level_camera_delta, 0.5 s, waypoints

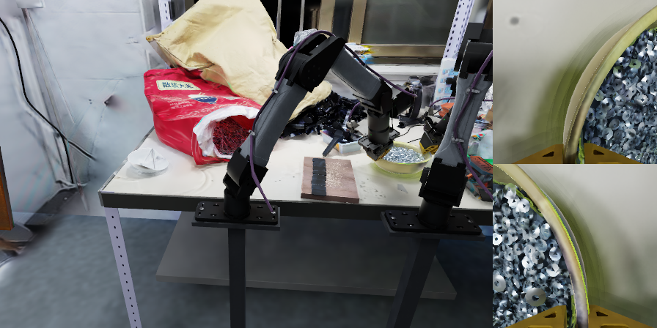R 569 470 969, -30 92 25, 95 29 7, 6. L 406 470 935, 28 89 36, 82 -42 39, 6. Camera 521, 0 47 88, 100 0 0

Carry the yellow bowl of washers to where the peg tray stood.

R497517501500501514513 L497515498499500507513
